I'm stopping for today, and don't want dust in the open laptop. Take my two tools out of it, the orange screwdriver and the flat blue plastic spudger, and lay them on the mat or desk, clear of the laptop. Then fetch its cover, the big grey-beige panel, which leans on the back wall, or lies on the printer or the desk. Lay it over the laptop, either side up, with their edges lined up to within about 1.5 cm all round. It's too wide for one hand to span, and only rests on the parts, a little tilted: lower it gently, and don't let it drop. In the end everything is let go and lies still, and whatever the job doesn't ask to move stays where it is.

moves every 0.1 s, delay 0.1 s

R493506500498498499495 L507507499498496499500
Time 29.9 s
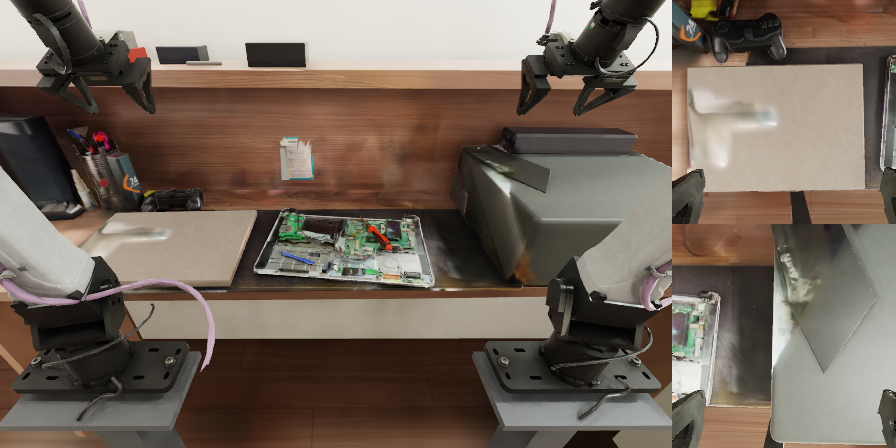C532 R590531386497588546600502503090 L414530383501588548600499500090

R486511500496497499495 L514513497496491498500
R472524499492493498488 L527526495493482495486
R463532500489491497490 L534532493492473494486
R456540500486490496483 L539537492491465493481
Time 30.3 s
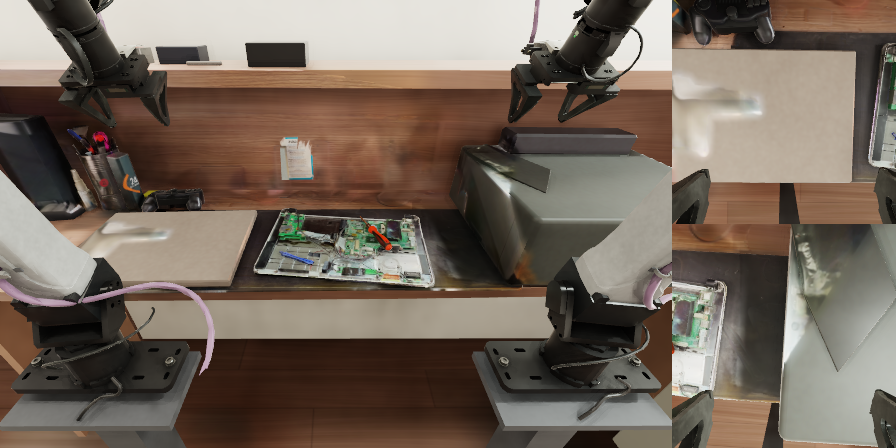C532 R584536385495591541599501510079 L422537381501591541600497505081

R454542502485490496488 L539538493491460494488
R453543502485490495482 L538540494491456494483
R453543502485491495488 L538544496490455493488
R451544502486491495483 L539546495489454493483
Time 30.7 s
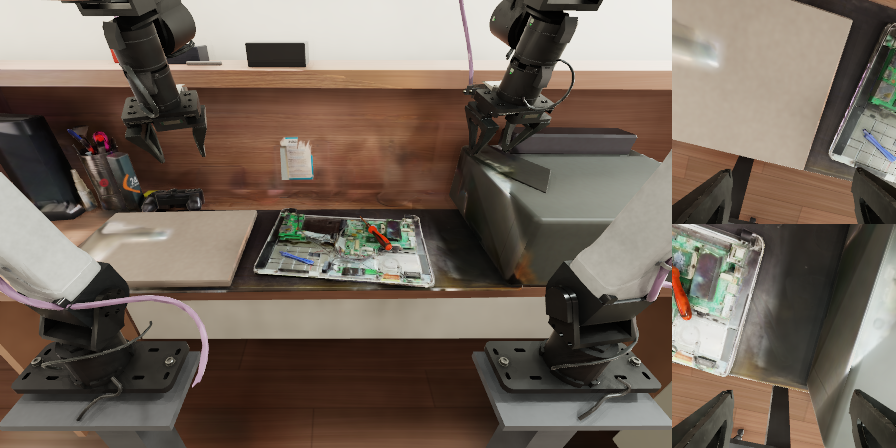C532 R567550385493597523596500526057 L438550377497596527594494533058

R450546502486491495489 L541545495489454493488
R450547502488492496486 L546548495490456494484
R450547503489493496492 L551552494490458493490
R452545504491495497490 L554554495491463493488
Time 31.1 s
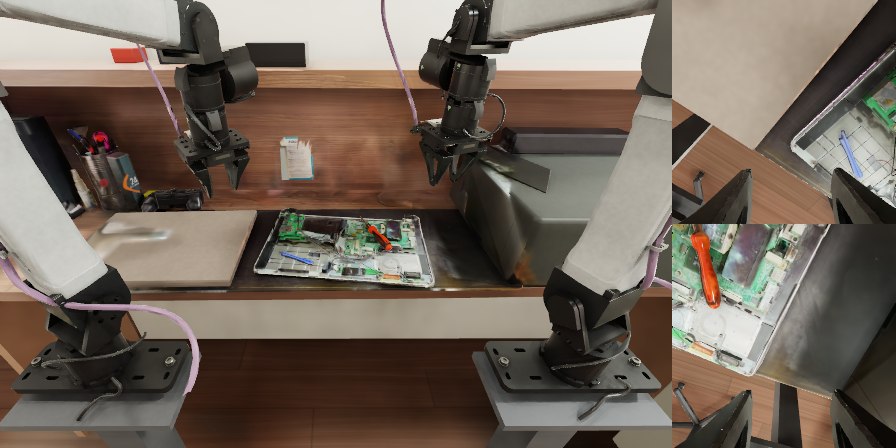C532 R549565384497600507592500539038 L453566375494599512575497566037

R453544506492496498494 L555554496492466493493
R454540508495497499495 L554552499494472494493
R454536511 L553551500495477495500
R460528511 L545543501497484497500
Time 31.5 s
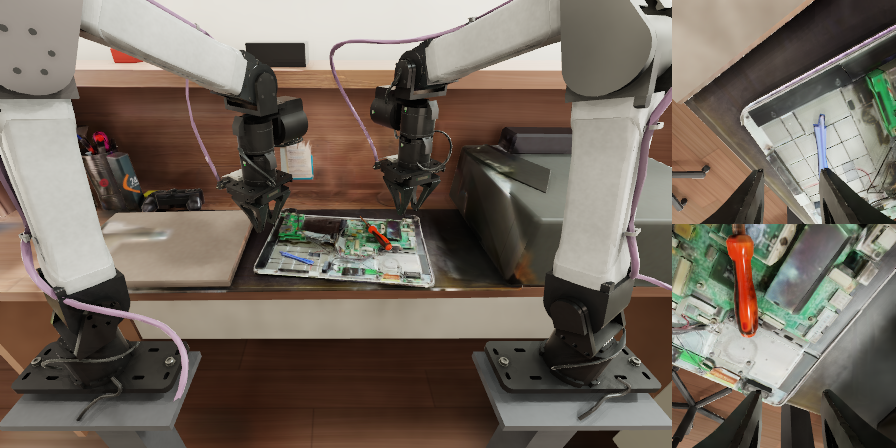C532 R535581385502600497589500545030 L471583374497600502554500584027

R467522510501501502500 L537536502498488498500
R479511508 L523519504500492498500
R487503505 L512506505501494498500
R493499502 L505498504501496499500
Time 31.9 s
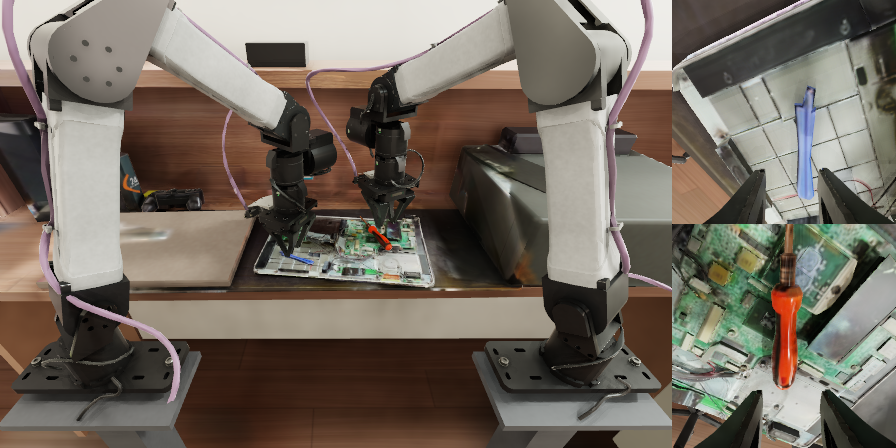C532 R527589387501600497589500546029 L482595374498600499547501588026

R495498501 L503497502
R495498500 L501497501
R495498500 L500497501
R496499499
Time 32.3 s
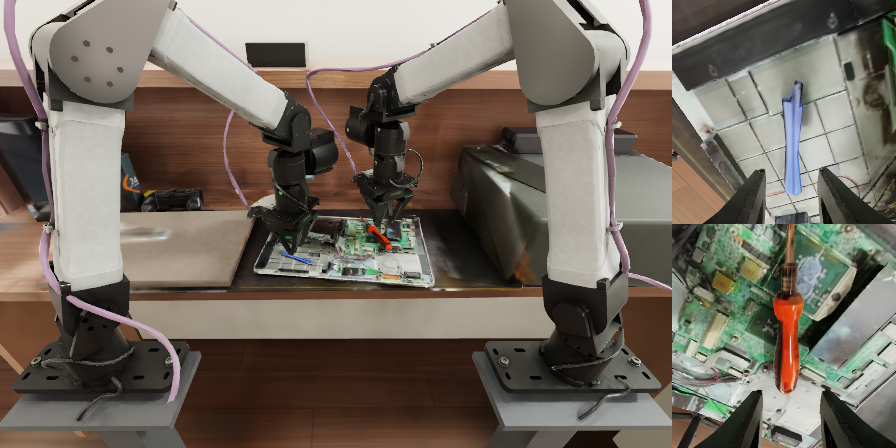C532 R526588388500600498589501545029 L483595375500600501545499590026

R499501497 L498500498
R501502497 L497501497
R502501497 L498502497
R502501498 L498502498
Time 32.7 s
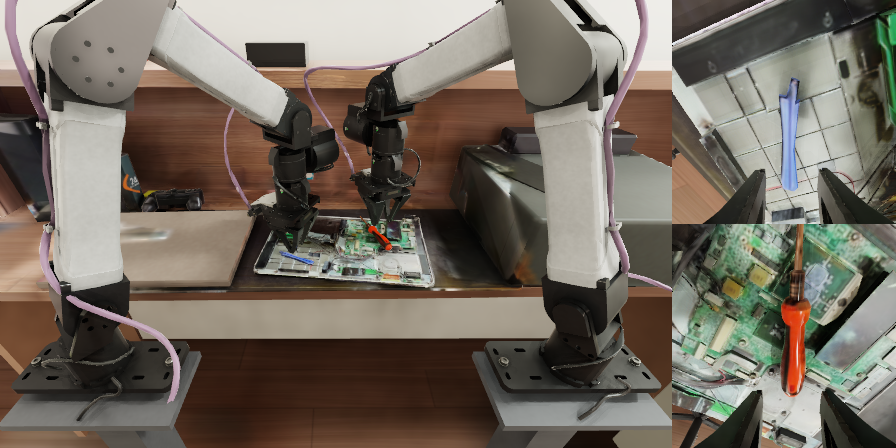C532 R525588388499600498589501545029 L483594375500600501544499590026

L499501499
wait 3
R499507503 L500506501
R498515506 L500511501
R497524509500501500500 L500516501
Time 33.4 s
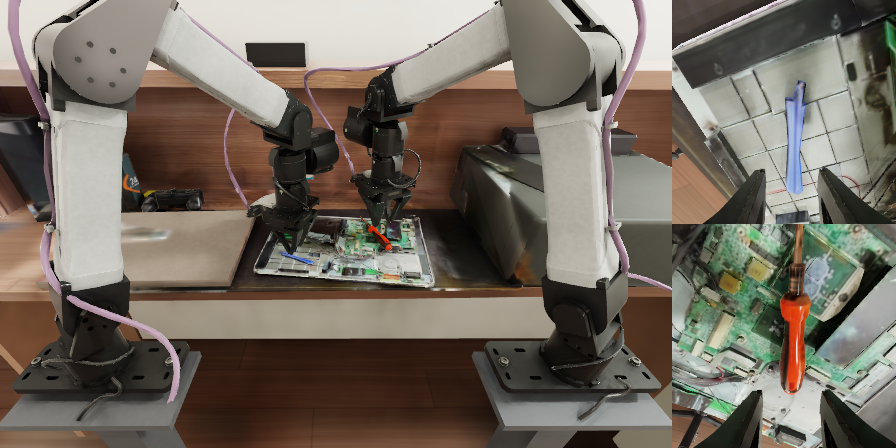C532 R526589388500600497589501545029 L482594375499600500544501590026

R496529512 L500519501
R497527510 L499519500
R499523507 L499518500
R500518504 L499515500
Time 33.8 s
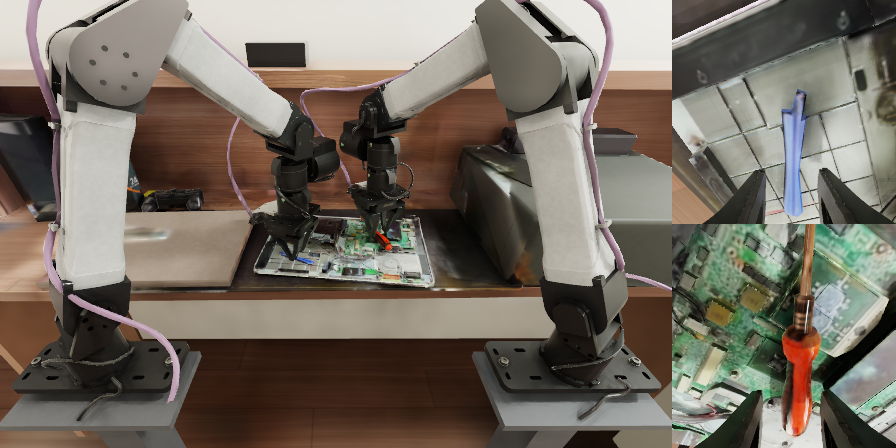C532 R524597389501600496589501545029 L483599375498600499544501590026

R501516503 L499513500
R501513502 L499511500
R502512501 L499511499
R503509501500501500471 L499511499500500500482
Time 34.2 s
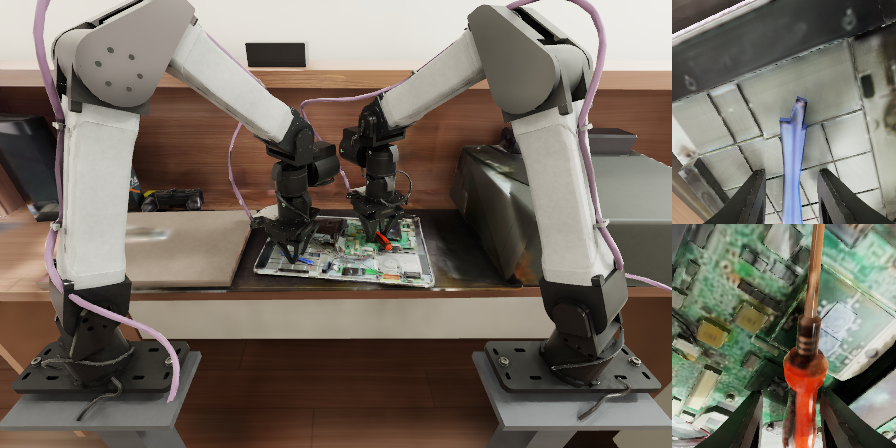C532 R524600390500600497589501545029 L483601375498600500544501590026

R503508500500501500471 L498511499500500500482
R503507500500501500483 L497510496499500500491
R503507500500501500483 L496510495
R504507500500501500483 L496510495
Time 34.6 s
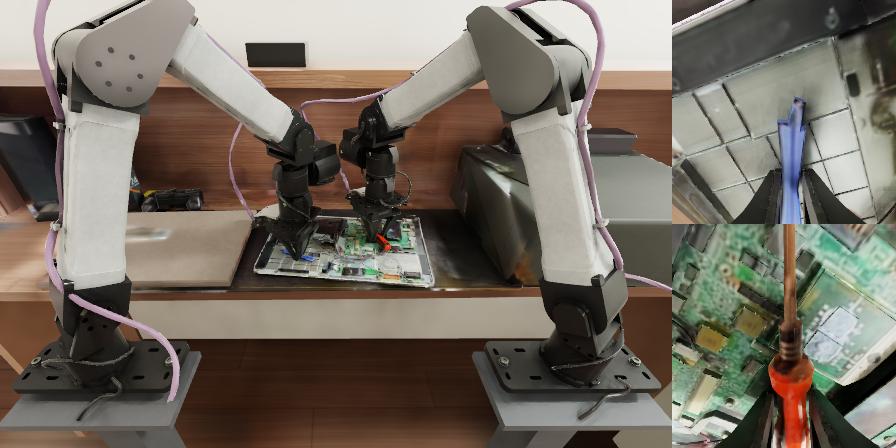C532 R523600390500600497589501545018 L483601376499600502544499590011

R504507500 L496510495
R504495498 L496498495
R504484498 L496485495
R503471498 L496470495
R503458499 L497455496
R501460502 L500459500
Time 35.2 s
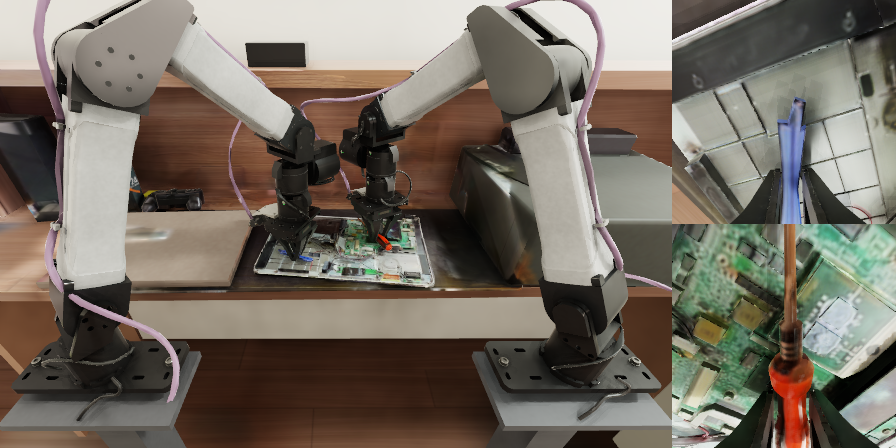C532 R524599390501600495589501545018 L483599375497600499544502590011

R501467502 L499470499
R502476500 L496486496
R502480500 L496493496
R501480502503501502490 L498493498
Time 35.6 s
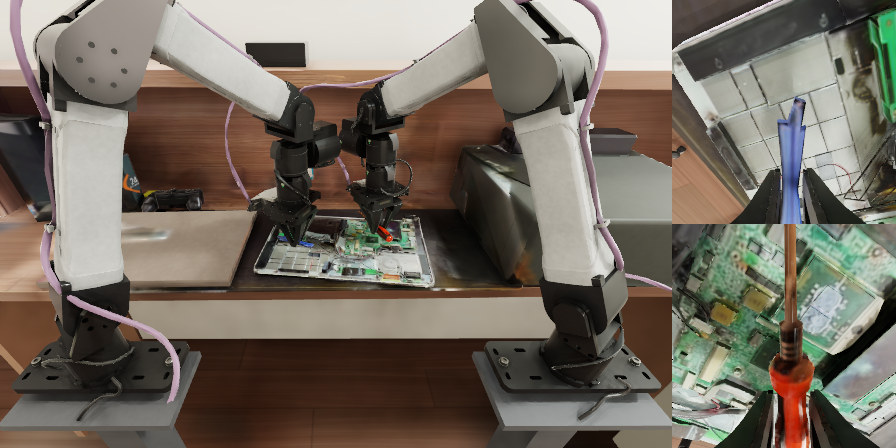C532 R524595390502600495589501545018 L483592375498600499544501590011

R500482503503501502490 L499493499
R499487504503501502490 L500493500
R500494503 L500494500
L499497500
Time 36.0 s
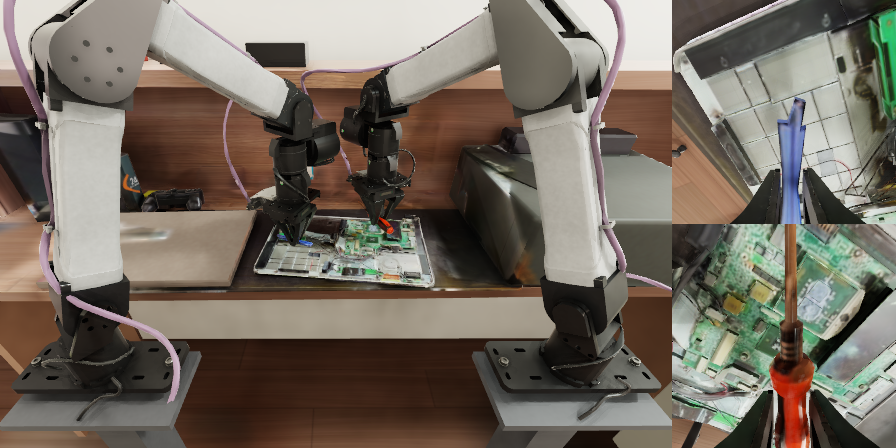C532 R524589390500600497590501544018 L483590375499600500544501590011

R501503500
R500503500
R500503499 L499502499
R500503499 L499502499
R500503500
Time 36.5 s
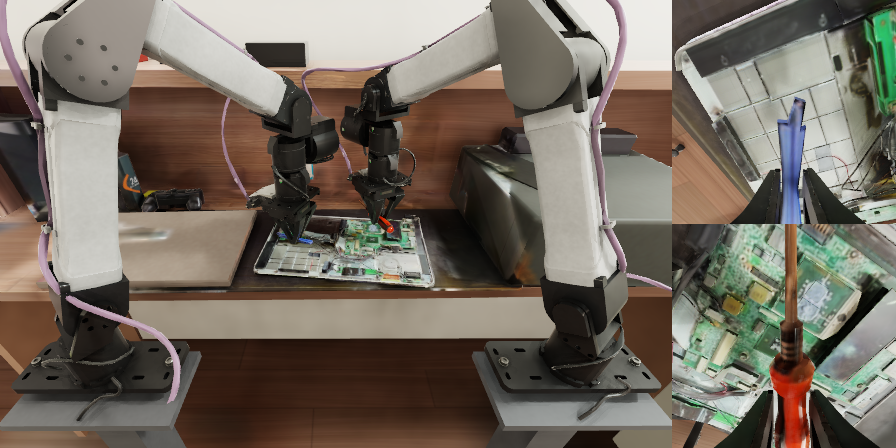C532 R524589390500600497590501544018 L483590375499600500544500590011

R500503499
R500502500
R500503499
R500502499
R500502499
R500502499
R500502499
R500502500
hold
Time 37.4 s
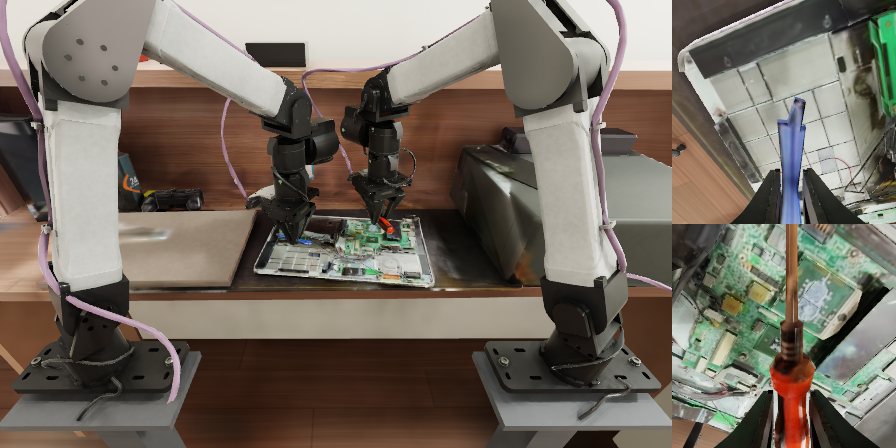C532 R524589390500600497590501544018 L483590375499600500544501590011

hold
R505501500500501499490 L487499501500503500500
R510501500500503498490 L474499502500506500500
R520499500500507498490 L448497503500512500500
R529496502501511498490 L432494505501517500500
R540492503502515497490 L418494506501522499500
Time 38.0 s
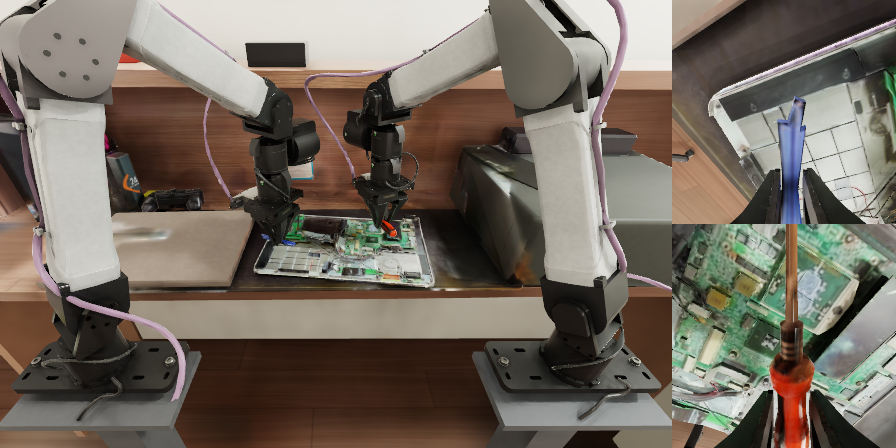C532 R526591389501600496591501542018 L475591375499600498546502589011

R545488505504517496490 L414494507501527499500
R549486505505519496490 L412496507501530500500
R551488504504520495490 L412497506501533500500
R552490504504520494490 L412497504501535500500
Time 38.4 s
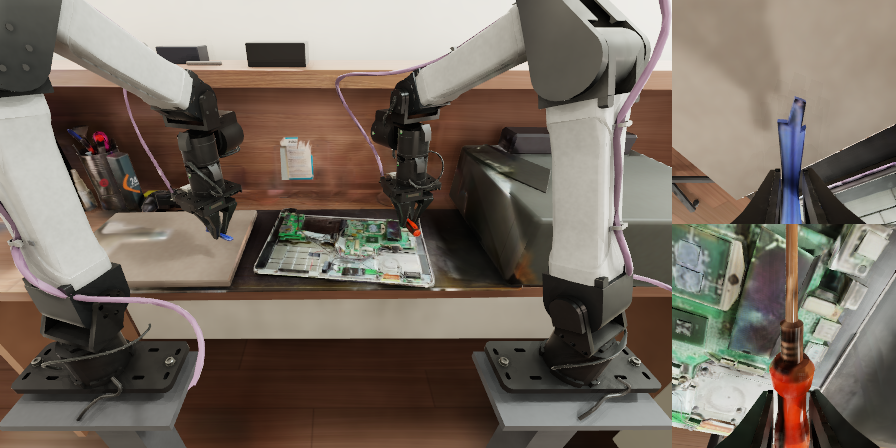C532 R539591390504600495597498526018 L445588377500600499556501583011

R551491503504519494490 L411497504500536500500
R548497502503517494490 L411496504500536500500
R544501502503516495490 L412496506500537500500
R534509503503511496490 L411496510500537501500
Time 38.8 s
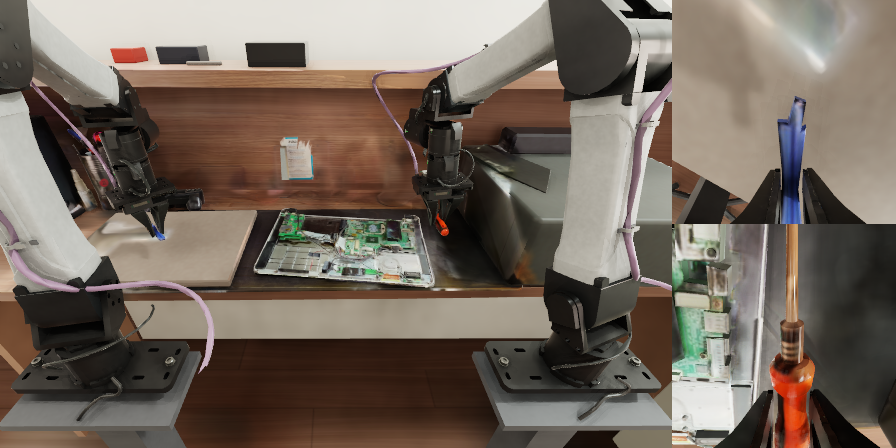C532 R556590390507600494600493505018 L414588377501600500573499569011

R525515503503508496490 L410498510500537501500
R515518504504504497490 L409498509499536500500
R510519506504502498490 L408498509499535500500
R508521507504501499490 L412504508499534500500
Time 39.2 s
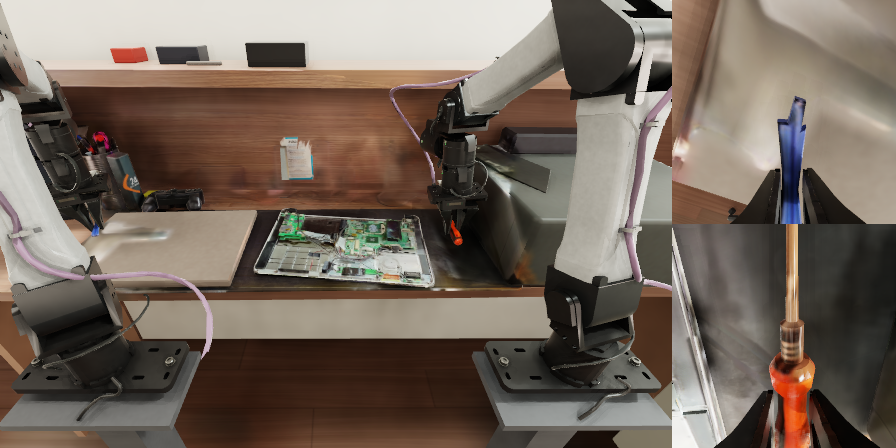C532 R564595389510599493599490495018 L383586379501600501588499548011

R507522507503500498490 L419509506498532500500
R506520506 L442526504498526499500
R505517505 L460539504498520499500
R505512504 L480545503498514498500
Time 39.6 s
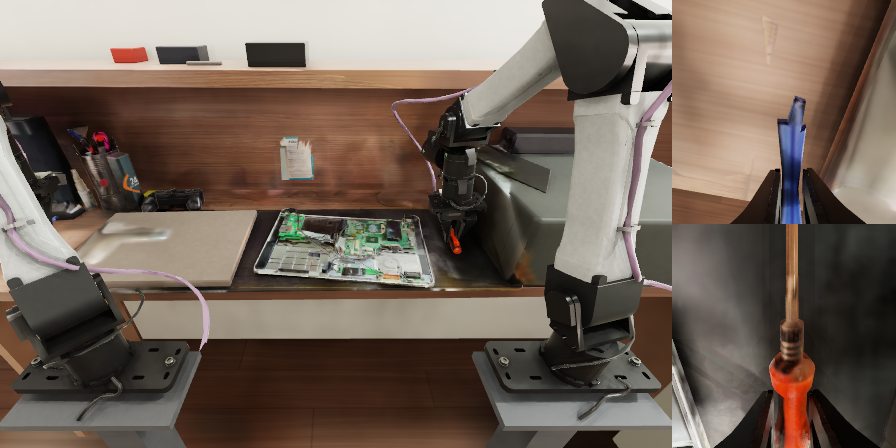C532 R566601389509599496599490493018 L354588381500600502597500525011

R505509503 L486543507499509500500
R505509502 L489531509501505502500
R505509501 L491524507501503502500
R505508500499500498514 L495517504501502501514
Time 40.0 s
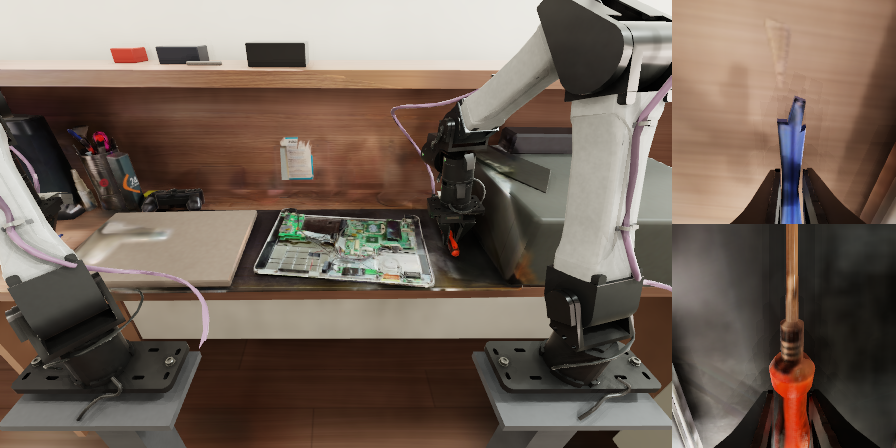C532 R565603391509600498599491493018 L350600381502600500599498515011

R505506500499500498513 L496515503500501500514
R505505500499499498511 L498513501499501499510
R506504499 L498512501
R506504499 L499512501
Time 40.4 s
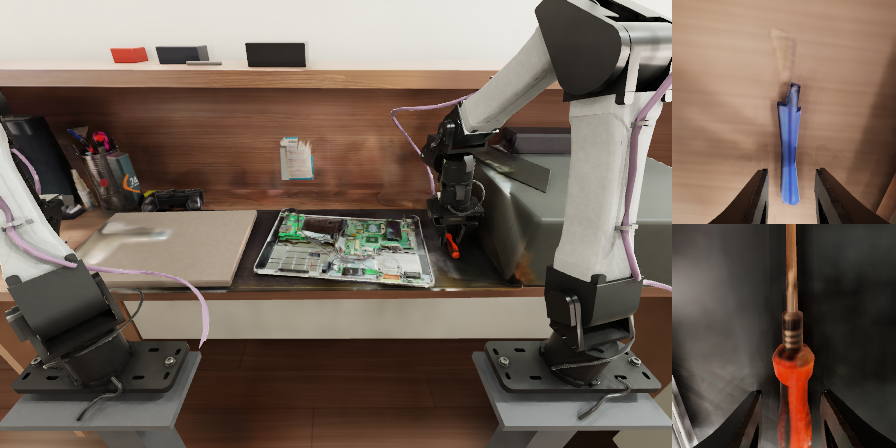C532 R565604391509600498599491493030 L349601382501600501599499514023

R505504498 L498511501
R503503499 L498508501
R501502499 L497504502
L497499502
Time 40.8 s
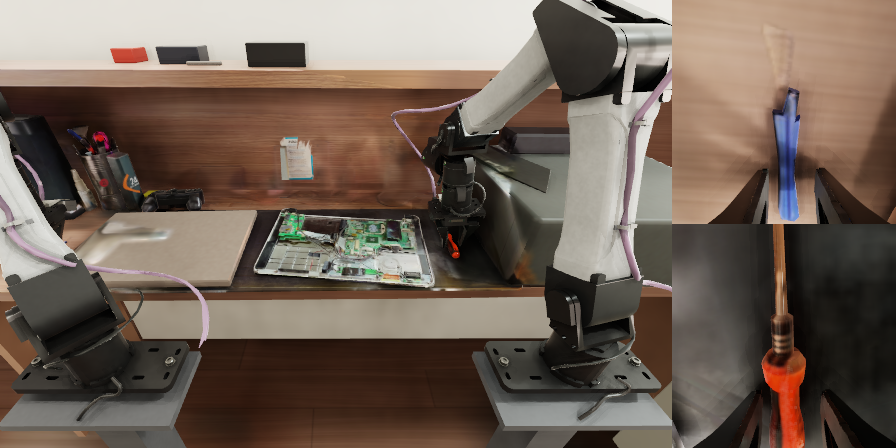C532 R567605391510599497599489493030 L349604381502600499599498514023

L497498502
L498498502
L498498501
hold
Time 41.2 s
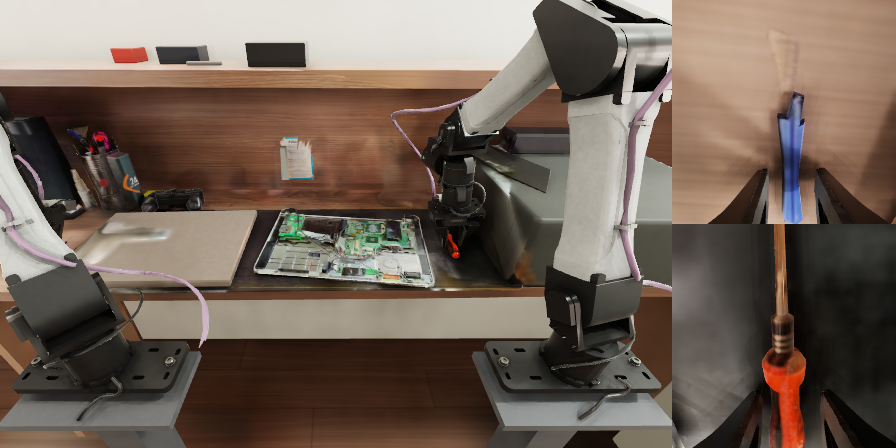C532 R567605391510599497599489494030 L349604382502600500599498513023

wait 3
R499489500 L501496500
R498477500 L501492500
R491456500 L502486500
R482435502501500501500 L503482500
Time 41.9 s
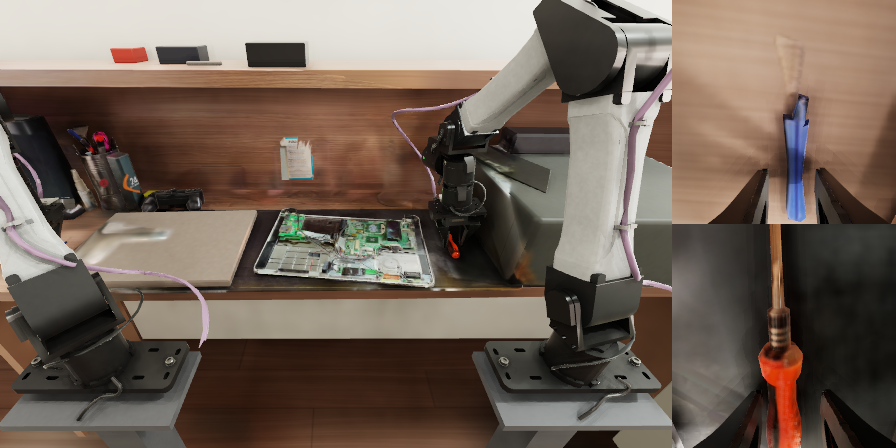C532 R567603390511599495599488494030 L348603382501600500599499513023

R458436501504499506500 L504478500
R436445495505499509500 L505475500
R418467487504498513507 L508472501501501498500
R410482486503499515507 L510470501503502497500
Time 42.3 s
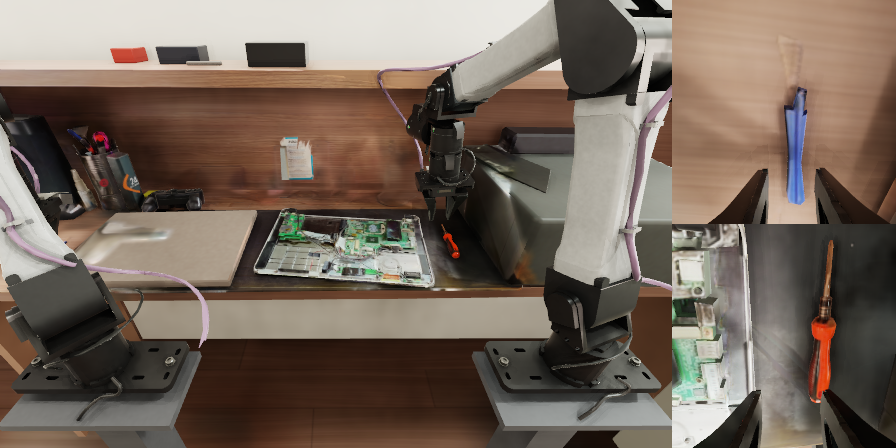C532 R554588393508600501600492498031 L348600382502600499599498513023

R408488490504501517508 L515470504505503493508
R405491496505502518500 L520471506507504490508
R403493500506502518506 L522475507509505487510
R401493502506502519500 L524479506509506485506
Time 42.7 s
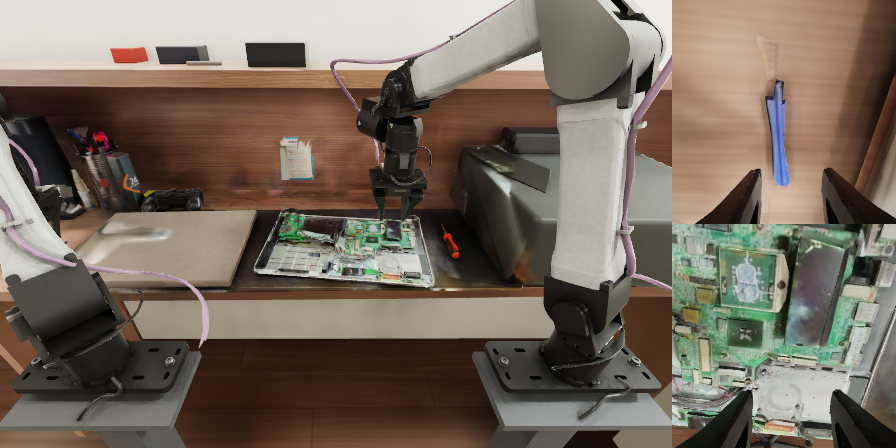C532 R527586388496600504600504503040 L350596383509600501599491511032

R400492502507501520506 L525483505510506484509
R399490503507501520500 L526486506510506483506
R399490502507501520506 L528490506509506482509
R398489502507500520500 L528492506509506482506
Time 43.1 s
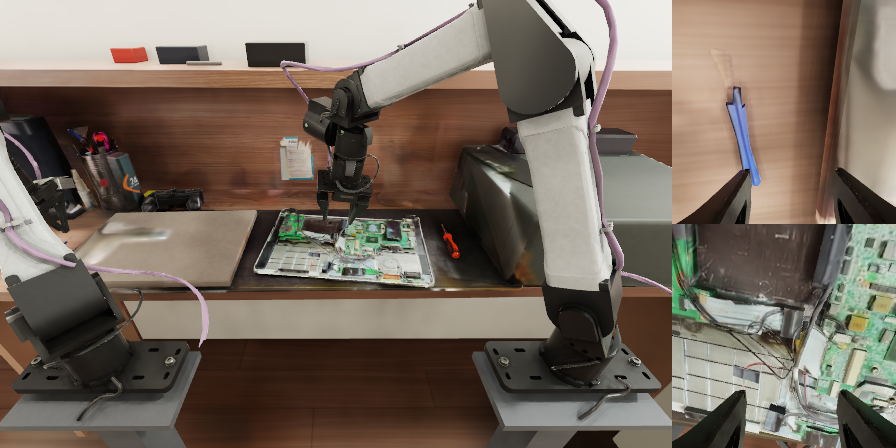C532 R498587388482598510598517507047 L355592384522597508597478504042

R399490500506500520506 L529496506509506481509
R399489500506499520500 L530499505508506480506
R408498500505500518500 L528502504507505482506
R418506500504500516500 L525504504506504485500
